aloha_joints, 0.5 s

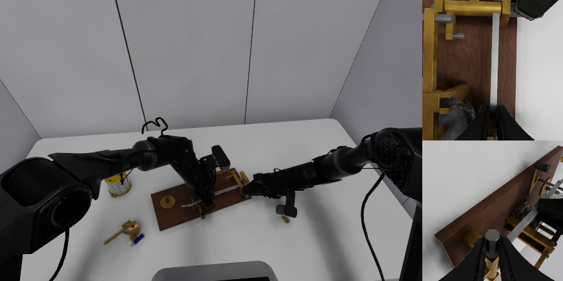R joints -1 121 -54 82 51 106, 360 -137 55, 21 77 -60, -19 63 75, 11. L joints -39 125 -90 -15 43 44, 358 -28 58, 9 -33 -94, -96 -29 1, 7. Camera -36 -13 635, 73 -4 -69, -7 -100 -1
[-0.682, 2.186, -1.571, -0.262, 0.754, 0.774, 0.07, -0.023, 2.110, -0.943, 1.424, 0.886, 1.843, 0.11]

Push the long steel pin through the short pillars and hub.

[-0.683, 2.187, -1.569, -0.264, 0.756, 0.780, 0.00, -0.018, 2.109, -0.944, 1.432, 0.880, 1.846, 0.26]
